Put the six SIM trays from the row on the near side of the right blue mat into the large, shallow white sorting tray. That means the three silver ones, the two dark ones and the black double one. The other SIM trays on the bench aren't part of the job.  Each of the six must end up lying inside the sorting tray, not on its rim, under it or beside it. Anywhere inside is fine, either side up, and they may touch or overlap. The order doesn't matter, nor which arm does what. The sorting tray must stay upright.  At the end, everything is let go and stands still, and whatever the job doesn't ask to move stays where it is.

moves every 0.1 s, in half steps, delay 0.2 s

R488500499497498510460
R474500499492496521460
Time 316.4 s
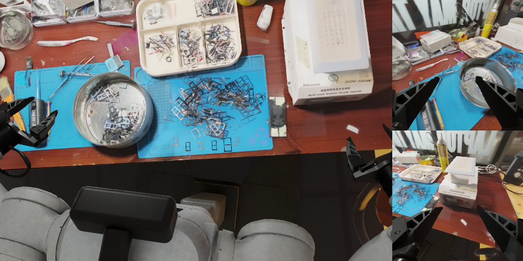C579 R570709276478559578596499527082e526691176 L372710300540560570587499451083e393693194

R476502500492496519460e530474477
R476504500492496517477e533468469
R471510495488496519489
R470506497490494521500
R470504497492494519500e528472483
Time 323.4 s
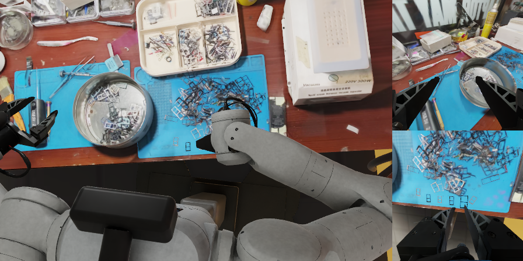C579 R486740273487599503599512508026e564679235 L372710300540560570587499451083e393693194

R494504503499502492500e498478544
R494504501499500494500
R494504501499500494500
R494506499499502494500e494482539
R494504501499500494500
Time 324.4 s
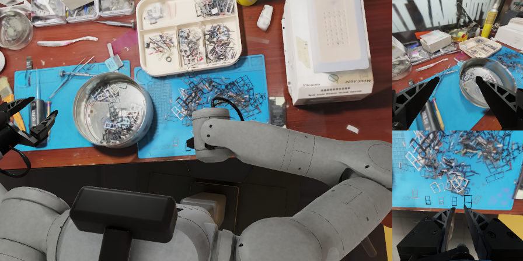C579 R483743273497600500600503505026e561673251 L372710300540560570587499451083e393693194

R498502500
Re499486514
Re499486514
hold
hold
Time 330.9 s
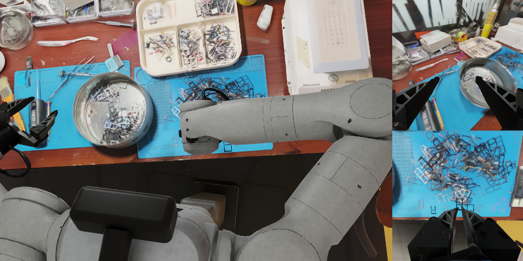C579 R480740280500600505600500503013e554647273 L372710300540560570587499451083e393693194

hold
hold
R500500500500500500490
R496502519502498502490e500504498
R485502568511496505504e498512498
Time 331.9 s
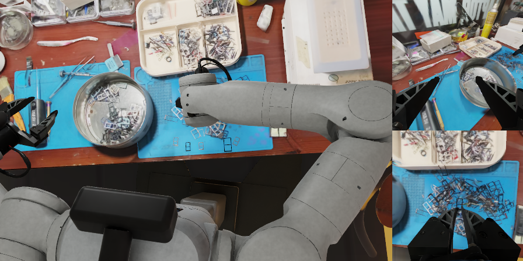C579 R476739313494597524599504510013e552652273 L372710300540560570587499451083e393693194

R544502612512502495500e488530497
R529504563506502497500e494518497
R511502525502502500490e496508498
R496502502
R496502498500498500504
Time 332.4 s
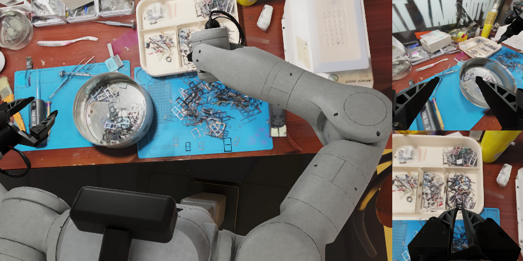C579 R485739338497594534600500509013e550658272 L372710300540560570587499451083e393693194

R496502498
R496502498
R496502498500500500490
hold
R500500498500500500504
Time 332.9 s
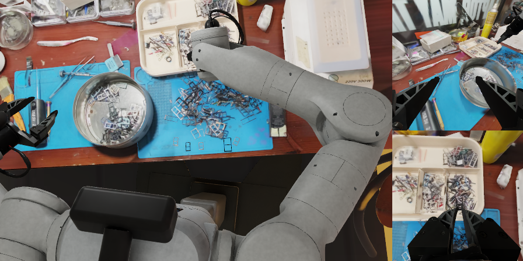C579 R484739338497594534600500509013e550658272 L372710300540560570587499451083e393693194

hold
hold
R500512502500500500490
R500524502
R498532500500500500504
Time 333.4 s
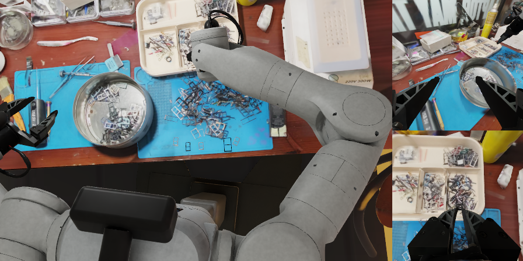C579 R484739338497594534600500509013e549659272 L372710300540560570587499451083e393693194

R498532500
R498530502
R498520502498500500490
R498516500
R498516500500500500504
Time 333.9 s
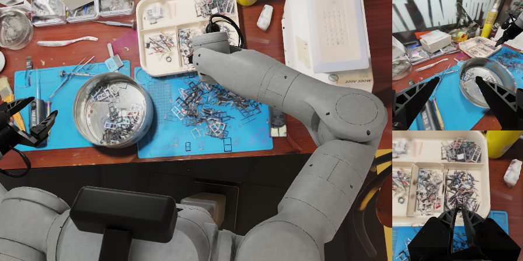C579 R484746339497594534600499509013e548661272 L372710300540560570587499451083e393693194

R498512500500500500519
R498504500500500502519
R498500500500500502512
hold
hold
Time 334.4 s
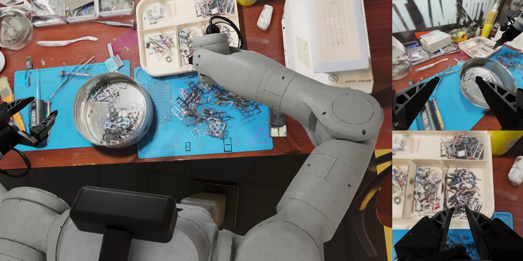C579 R484748339497594534600500509030e547662272 L372710300540560570587499451083e393693194

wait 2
R500484496
R501468490
R504436476
R504416459
R500442476
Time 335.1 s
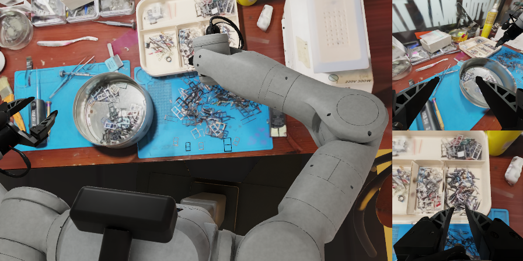C579 R484743335497594533600500509030e549661271 L372710300540560570587499451083e393693194

R498478496
hold
hold
R497500494500492498500e502494502
R485502475501472494500e506482501
R478510442503446490500e514466503
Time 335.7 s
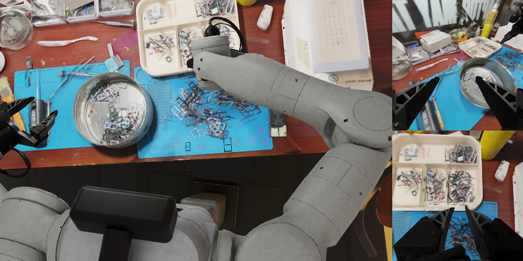C579 R484735332496594534599500511030e554656270 L372710300540560570587499451083e393693194

R480520400496428484500e522454500
R500532359486418479500e524446498
R525538329478416478500e525442493
R556536315471426475500e527442489
R570524322467438475500e523450488
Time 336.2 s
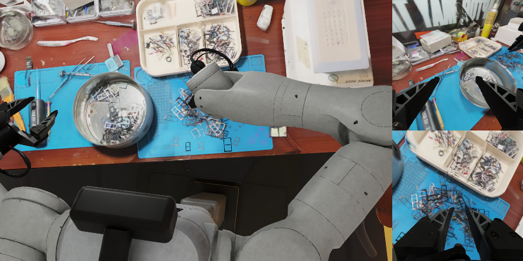C579 R482741304490597522572492569030e558647270 L372710300540560570587499451083e393693194

R568512356472454481500e517460488
R549504411483474488500e511474491
R522500464491490495500e504490498
R505500493
hold
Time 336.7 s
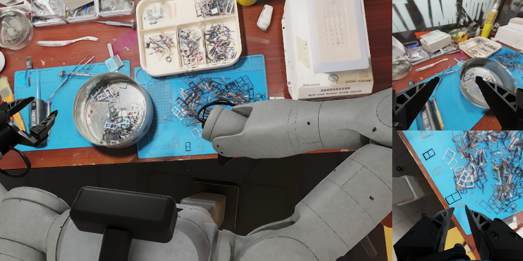C579 R494745274499600501544500590030e562638267 L372710300540560570587499451083e393693194

hold
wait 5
R504508500
R508514501
R510518499e485482516
R510520499e478474522
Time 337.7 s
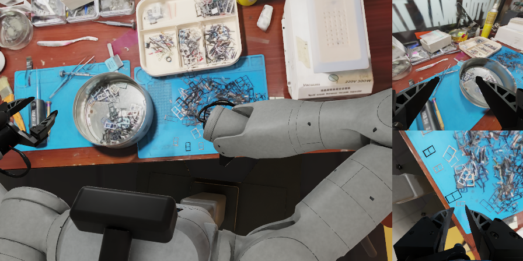C579 R495746274500600500543500590030e562637268 L372710300540560570587499451083e393693194

R510518503502502498500
R506518501
R502518498e476488521
R500518498e472484525
R504510500500498498485
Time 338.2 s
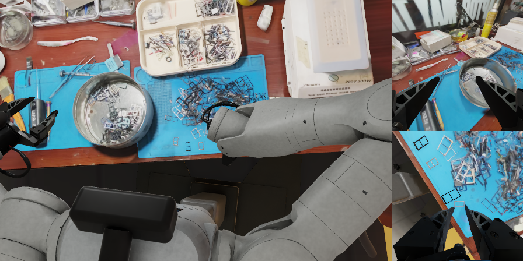C579 R496751274499600500545500589030e559635270 L372710300540560570587499451083e393693194

R502504498500500498486
R502502502500500500491
R502502504500500500494
R502502502500502500494
R502502502502502500494
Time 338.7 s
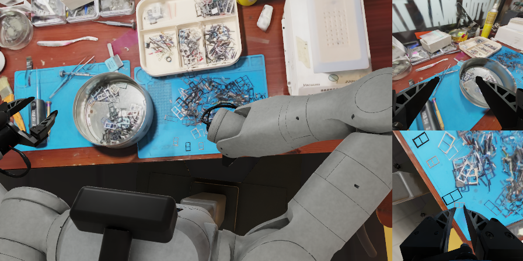C579 R496752274500600500544501590022e556633273 L372710300540560570587499451083e393693194

R502488504502500498504
R503474506
R494444539504516504500
R489424569509532507500e509434485
R492448557511520505500e499450494
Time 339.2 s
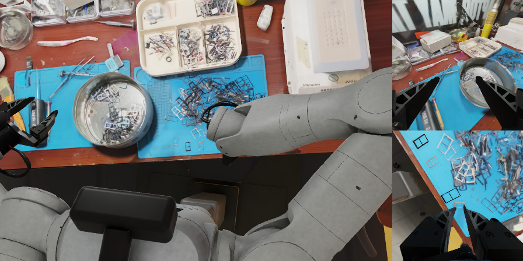C579 R496747276500600500548500587022e557630272 L372710300540560570587499451083e393693194

R498480524506502501500
hold
hold
hold
hold
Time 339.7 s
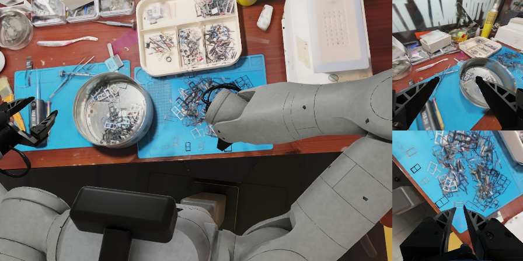C579 R495740284498600504556498583022e557624271 L372710300540560570587499451083e393693194

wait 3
R492502517502506502500e498506502
R474504565511522507500e493518509
R454502625524544514500e485534516
R450498666530562519500e482546520
R462492679528574519500e480556520
R483492669522580518500e478560516
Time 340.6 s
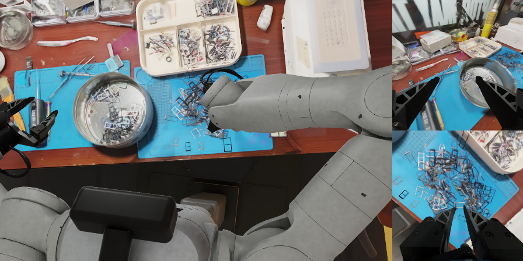C579 R488740305493598519577493563022e555629273 L372710300540560570587499451083e393693194

R500494641516576516500e479556512
R514500599507564513500e483546508
R512502555503542508500e490530505
R504502522500518504500e494514503
R496500504
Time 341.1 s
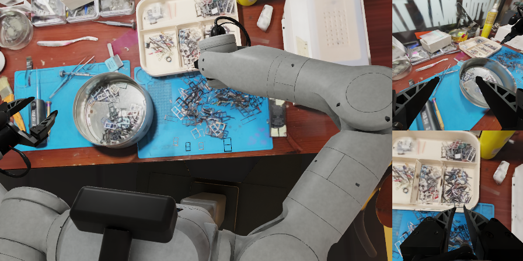C579 R489739336498594534600499508022e551640276 L372710300540560570587499451083e393693194

R496498502
R498498502
hold
R498498502
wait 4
R498512504
R499524506
R501532506
R502534504
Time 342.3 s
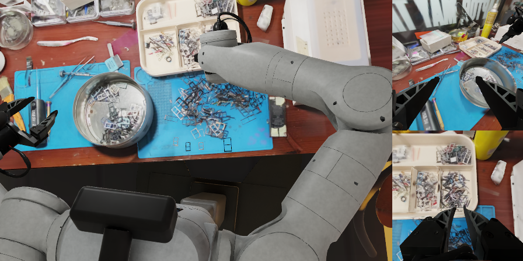C579 R489740337498594534600500506022e550642276 L372710300540560570587499451083e393693194

R502532504
R502522502
R502518502
R502520502
R502516500500498498514
